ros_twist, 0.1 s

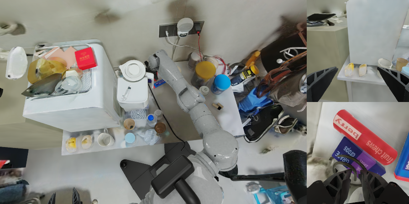R 610 -300 36, 25 13 -96, -97 8 -24, 18. L 252 407 258, 89 -37 -25, -38 -92 -1, 79. Camera 124 19 1033, 28 -21 -94, -61 -79 0

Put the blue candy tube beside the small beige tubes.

right_twist: {linear: {x: 0.000, y: 0.000, z: -0.005}, angular: {x: -0.04, y: -0.01, z: -0.01}}
right_gripper: {position: 0.000}
left_twist: {linear: {x: 0.000, y: 0.000, z: 0.000}, angular: {x: 0.00, y: 0.00, z: 0.00}}
left_gripper: {position: 0.079}
